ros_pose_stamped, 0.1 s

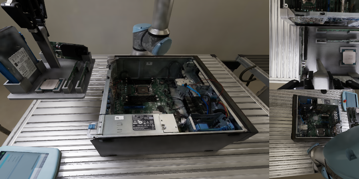R 384 -356 331, 0 -5 -100, 100 2 0, 30. Camera 765 -100 477, -69 6 -72, 6 100 3
pose: {position: {x: 0.3838, y: -0.3560, z: 0.3309}, orientation: {x: 0.700, y: 0.714, z: -0.019, w: 0.018}}
gripper: {position: 0.0302}

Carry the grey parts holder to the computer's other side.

pose: {position: {x: 0.3868, y: -0.3697, z: 0.2714}, orientation: {x: 0.709, y: 0.705, z: -0.017, w: 0.015}}
gripper: {position: 0.0003}
